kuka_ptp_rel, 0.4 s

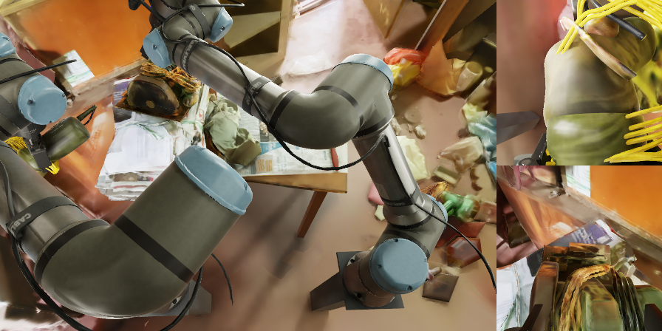R joints -41 -133 -45 -61 102 -18, 651 327 324, 20 53 -82, 94 -34 0, 87. L joints -38 -71 -113 -82 106 -72, 273 564 298, -18 25 -95, 82 57 0, 77. Camera -124 36 931, 49 0 -87, -3 -100 -2

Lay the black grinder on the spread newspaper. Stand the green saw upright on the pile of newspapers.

R: PTP_REL {A1 0.07, A2 0.74, A3 1.03, A4 -1.76, A5 -0.03, A6 0.05}
R: GRIP(87.6)
L: GRIP(36.4)
